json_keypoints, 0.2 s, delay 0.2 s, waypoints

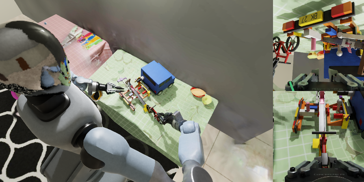R 439 -194 105, 15 74 -66, 98 -17 3, 14. L 399 108 148, 68 -67 -30, 70 71 0, 20. Camera -15 -393 1122, 41 36 -84, 67 -75 0
{"right": {"points": [420.8, -282.9, 183.8, 422.0, -191.3, 104.5, 455.4, -197.2, 105.4]}, "left": {"points": [317.9, 188.7, 184.3, 413.0, 122.3, 147.9, 385.1, 94.1, 148.0]}}

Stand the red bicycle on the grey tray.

{"right": {"points": [423.0, -273.2, 179.2, 431.1, -179.9, 103.5, 450.8, -183.4, 104.0]}, "left": {"points": [317.7, 188.4, 184.7, 412.8, 122.0, 147.9, 384.7, 93.8, 147.9]}}
